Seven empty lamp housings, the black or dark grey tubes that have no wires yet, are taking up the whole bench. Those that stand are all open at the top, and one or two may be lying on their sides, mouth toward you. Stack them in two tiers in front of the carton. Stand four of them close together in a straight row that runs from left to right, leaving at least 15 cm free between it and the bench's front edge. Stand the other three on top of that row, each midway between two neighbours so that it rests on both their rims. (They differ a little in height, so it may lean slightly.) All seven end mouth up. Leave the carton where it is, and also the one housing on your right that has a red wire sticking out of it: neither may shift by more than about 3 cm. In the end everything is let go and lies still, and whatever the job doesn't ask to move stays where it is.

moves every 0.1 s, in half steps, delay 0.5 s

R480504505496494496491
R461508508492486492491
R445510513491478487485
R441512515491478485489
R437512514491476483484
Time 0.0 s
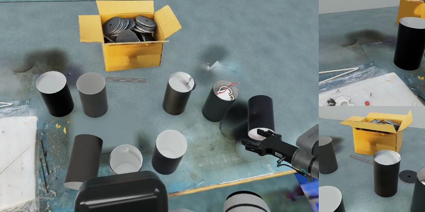C556 R589657334456560567584501554064e607641244 L380685319518558580598498479065e404665233

R437512514489476483489
R437512516489476485493
R437510516491476483500
R437510516491476483500
R437510516491474483500
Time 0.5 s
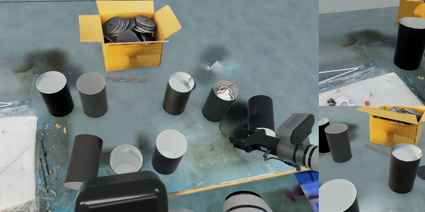C556 R577660336453569555576499565047e611637252 L380685319518558580598498479065e404665233

R463504512495484490500
R469500512496488492500
R465506508494488492500
R463504512496484492500
R477502509498490494500
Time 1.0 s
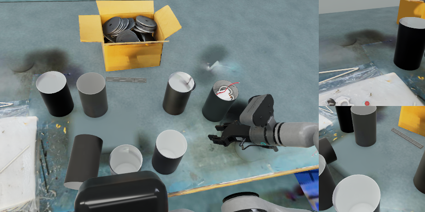C556 R561664339453580537560499580039e616628268 L380685319518558580598498479065e404665233

R482500507498494496500
R482502505496494496500
R482502507498492496500
R486500507498494496500
R490500505498496496500
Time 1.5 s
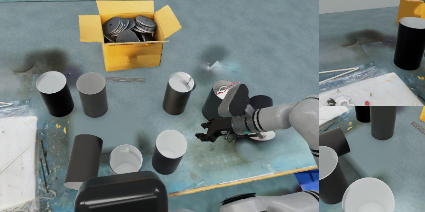C556 R552666341455585527550499586039e615622282 L380685319518558580598498479065e404665233

R490500503498496496500
R490502503
R490502503498496498500
R492502504
R496500504
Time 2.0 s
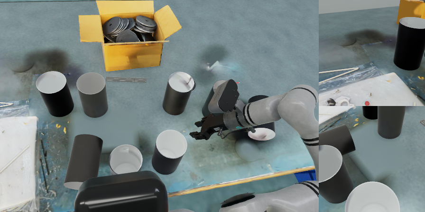C556 R547667343456587523546500589039e613620288 L380685319518558580598498479065e404665233

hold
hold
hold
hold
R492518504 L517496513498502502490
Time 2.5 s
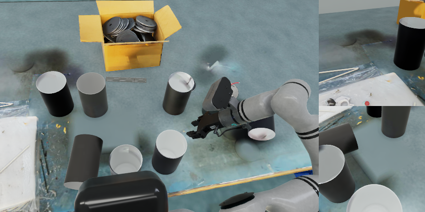C556 R545667343457588520543500590039e612619292 L380685319518558580598498479065e404665233

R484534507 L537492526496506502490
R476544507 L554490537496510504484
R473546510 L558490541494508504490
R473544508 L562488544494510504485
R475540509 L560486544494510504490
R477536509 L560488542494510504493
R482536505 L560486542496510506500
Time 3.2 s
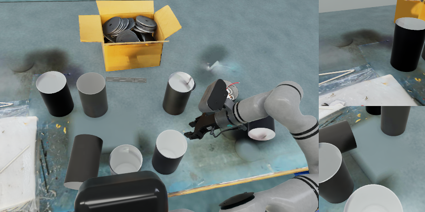C556 R543672344458588520544500590039e611621294 L384684322519559578597498477055e404666235

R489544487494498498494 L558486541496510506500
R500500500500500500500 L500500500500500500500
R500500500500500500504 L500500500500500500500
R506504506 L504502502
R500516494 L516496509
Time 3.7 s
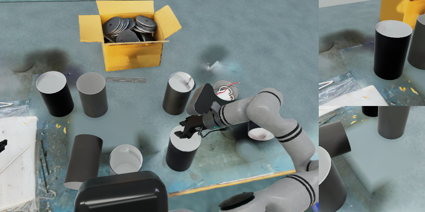C556 R538679349456587524544498590038e609627296 L400681333523564573596499471038e403666244

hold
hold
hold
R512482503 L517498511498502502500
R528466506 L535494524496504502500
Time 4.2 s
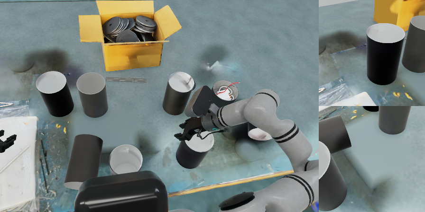C556 R538682348458588522544498590039e609628296 L404680336524565572595499468038e402665248

R552468509 L550486535496510504500
R566478506496500500500 L552486537496510504500
R572490504 L556484539496510506500
R572498504 L556486539496508506500
R572498502 L556484541496510506500
R572494500 L554484541496510504500
R546512505 L554484541496508504500
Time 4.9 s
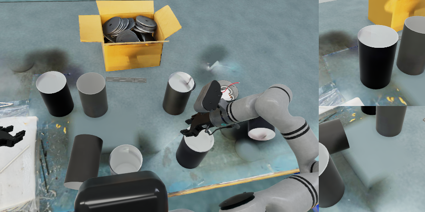C556 R544676350457587522543498590040e610625294 L411679341526568569594499465038e402664254

R520532507496500498500 L554484539496508504500
R496540508 L556484539494510504500
R483538509 L556486539494510504500
R482534507502500502493 L556484541496508506500
R484532507500500502493 L556484541496508506500
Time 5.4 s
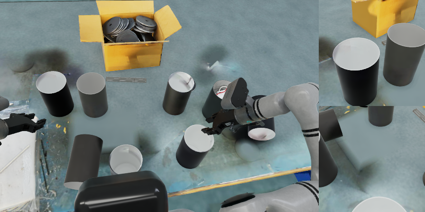C556 R561675351457588521543499590040e613624289 L425676351529572563591500459038e402660269

R488528505500500500481 L558484539496510504500
R488522505500500500485 L558484539496510502500
R492510502500500500471 L558484541496508502500
R496502500500500500478 L558484541496508504500
R500500500500500500489 L560484540496508504500
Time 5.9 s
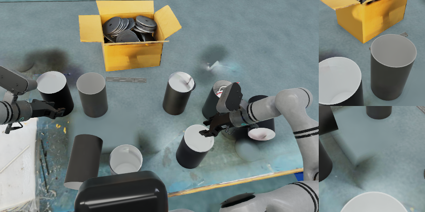C556 R560684353457588520543500590037e612628290 L439673360530576557588500453038e407652283

R500500500500500500493 L556484537496508504500
R500498500500500500493 L537488524498506502500
R500490500500500500493 L527490520498504502500
R500484500 L525494519498504502500
R498484502 L521492515
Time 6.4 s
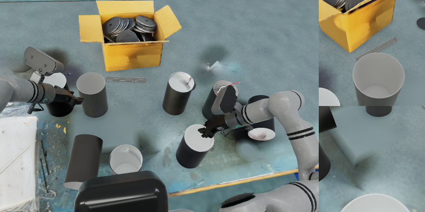C556 R558688354458588520543500590008e611631291 L452670370532580551584500446038e414643295

R498480504 L508496506
R500476502
R500474502
R500480502
R498486502
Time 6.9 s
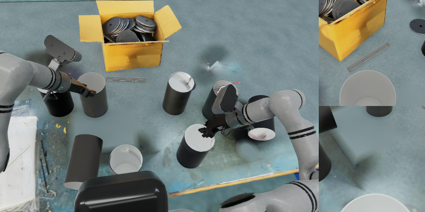C556 R559687354458589520543500590009e611630291 L461668376533582547582500443038e420637301

R498486502
R500486500
R500484502
R498484502
R498486502
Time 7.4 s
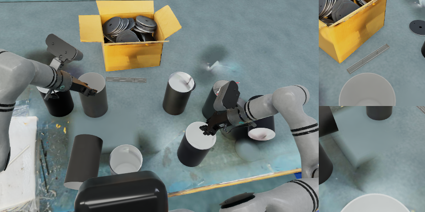C556 R559683354458589520543500590009e611628292 L461668376533582547582500443038e420636302

R498490502
R500494502
R500496502
R500496502
R498496502
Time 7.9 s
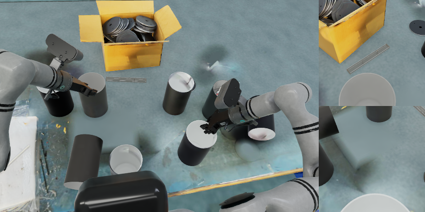C556 R559680354458589520543500590009e611626292 L461668376533582547582500443038e421636302

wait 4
R481500511500506502493 L508516508
R465500524500512502493 L513532517
R448502533502514500493 L517544521
R444502535502514500493 L517546525
R440500537502514500493 L517544523
R440500539502516500493 L517540521
R438500538502518500493 L517534519
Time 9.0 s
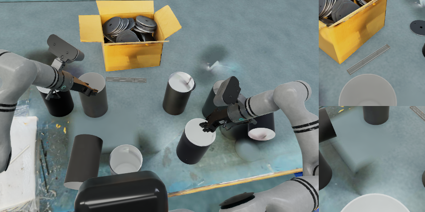C556 R556679356458588521546501589009e610626294 L462670378533582547582501442038e421637302

R438502536502518500493 L515530515
R438502534502518500493 L513524515500500500494
R438502536502518500493 L511524513500500500494
R436502536502518500493 L509518511500500500483
R436504536502518502493 L508516508500500500486
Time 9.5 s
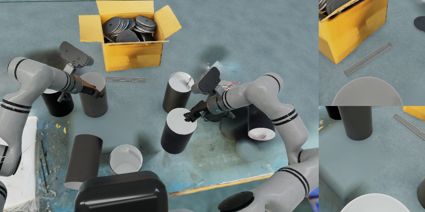C556 R543679364462588528560501580009e604627304 L466681384533582547582500443038e425640302

R438508532502518500493 L504508506500500500472
R442512531500518500493 L502502502500500500479
R463508518500508500493 L502498500500500498490
R477514511502504500493 L500498500500500498492
R483524511500506500493 L500498500500500500492
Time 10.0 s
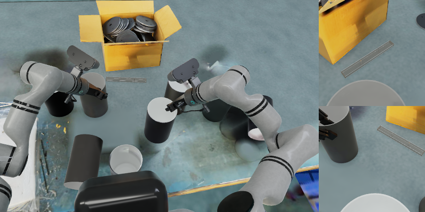C556 R529680373468588535575501566009e594627315 L469687387533582547582500443025e428641302

R484524507 L500490500500500500492
R488520503 L500482500
R496516502 L500472502
R500514502 L502468504
R502510502 L502472504
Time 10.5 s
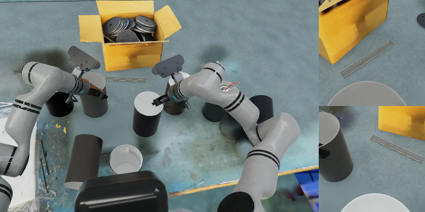C556 R519683379472588538582501557009e584629321 L469687387533582547582500442008e429640302

R500508500 L502476504
R500506500 L500482504
R500504500 L500482504
L500484502
L500482504
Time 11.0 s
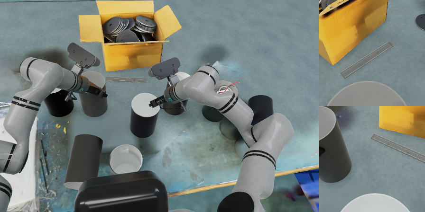C556 R517687380472588538582502557009e583631322 L469684387532583546582500442008e429638303

L500482504
L500482504
L500488502
L500492502
L500494502
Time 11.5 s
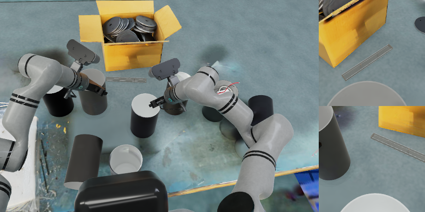C556 R518687380472588538582502557009e583632322 L469681387532583546582500442008e429637304

L500494502
L500494502
L500494502
L500494502
hold
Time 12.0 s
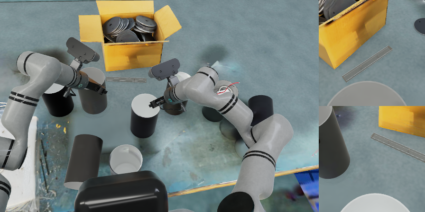C556 R518688380472588538582501557009e583632321 L469679387532583546582500442008e429636304

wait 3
R500500500500500500523 L515500485500504500492
R500500500500500500523 L528502468500506500492
R500500500500500498520 L539510452500508500492
R502502498500500498505 L539514446500510500492
R507484490 L539514444500512500492
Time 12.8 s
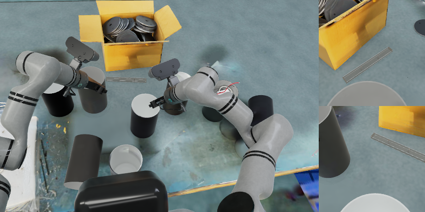C556 R518688380472588538582501557009e583632321 L469679387533582547582500442008e429636304

R513468483 L539514444498510500492
R519448481 L541514444498510500492
R523442477 L543514446500510500492
R533448492498514498505 L539516448500510500492
R544458507496526498505 L537518450500510500492
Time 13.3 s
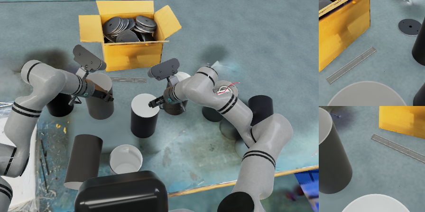C556 R517687379472588539582501557030e583631322 L477678378536581546578501437008e429642302

R551470523496532498506 L528524464e493516488
R556480535496534498500 L519530475e487512489
R560482538494534496500 L507526490
R560480536494534496500 L502522498
R558478535496532498500 L502520500
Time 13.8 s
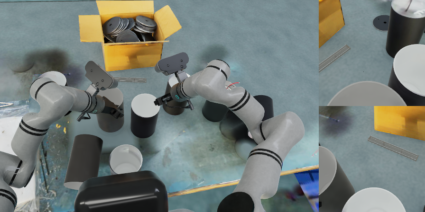C556 R523676375475589539586502551033e585625321 L487681365540581543572501431008e431649298

R558478533494532498500 L502516498
R537484520496520498500 L500508500e484492501
R529486520498516498500 L500506500e482488505
R535490520498518498500 L498506500
R537486522498520498500 L498506500
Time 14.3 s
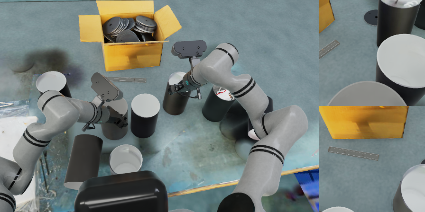C556 R537671383488591540597502524037e584619323 L490686360541581542571500430008e429652296

R523490513498512498500 L498504500
R517492511498510498500 L498506500
R519494511498510498500 L498504500e488490503
R519492511500510498500 L498504500e488488505
R516492509500508500500 L496504498
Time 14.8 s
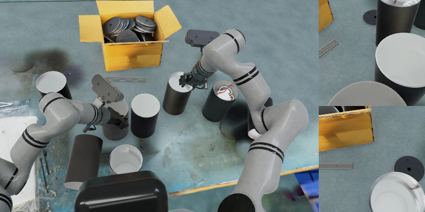C556 R546668389496592538600502505037e582616324 L491687360542581542571500429008e427651295

R514494507500506500500 L496504498
R512494507500506498500 L496504498
R512494507 L496504498
R512494507498504500500 L498504498
R512494505498506500500 L498504498
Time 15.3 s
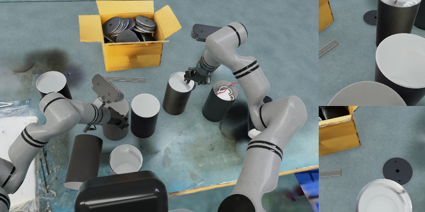C556 R551667392500593537600501496037e580613325 L491687360542581542571500429008e425650296

R506494504 L498504498
R504496502 L498504498e492492504
L498504498e492492504
L498504498
L498504498
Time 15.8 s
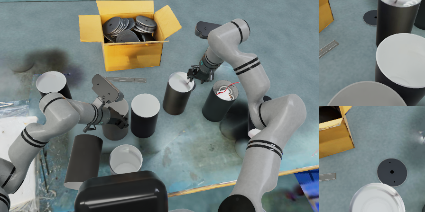C556 R553666393502593536600501492037e579612326 L491687360542581542571500429008e425650296

L498504498
L498504498
L498504498
L498504498
R500518506 L498502498498502502523
